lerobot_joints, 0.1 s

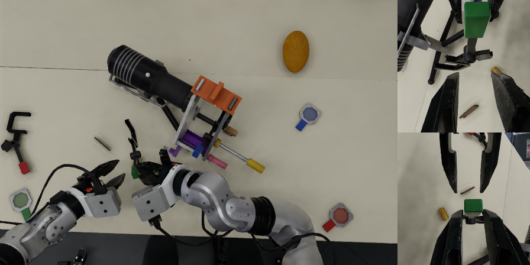R joints -55 -13 52 -25 -24 44 55, 239 130 144, 24 79 -57, 69 28 67, 16. L joints 0 109 -38 -22 -24 -25 9, 245 183 113, 67 -55 -51, -71 -26 -65, 29. Camera 144 13 840, 25 1 -97, 3 -100 0
{"right_j1.pos": -55.0, "right_j2.pos": -13.0, "right_j3.pos": 51.6, "right_j4.pos": -24.5, "right_j5.pos": -23.7, "right_j6.pos": 43.9, "right_j7.pos": 55.1, "right_grip.pos": 19, "left_j1.pos": 0.4, "left_j2.pos": 109.4, "left_j3.pos": -38.1, "left_j4.pos": -22.4, "left_j5.pos": -24.2, "left_j6.pos": -25.4, "left_j7.pos": 9.4, "left_grip.pos": 36}

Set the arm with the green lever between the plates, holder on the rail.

{"right_j1.pos": -54.5, "right_j2.pos": -12.2, "right_j3.pos": 51.6, "right_j4.pos": -25.7, "right_j5.pos": -23.8, "right_j6.pos": 46.2, "right_j7.pos": 55.6, "right_grip.pos": 0, "left_j1.pos": 0.4, "left_j2.pos": 109.4, "left_j3.pos": -38.1, "left_j4.pos": -22.4, "left_j5.pos": -24.2, "left_j6.pos": -25.4, "left_j7.pos": 9.4, "left_grip.pos": 37}
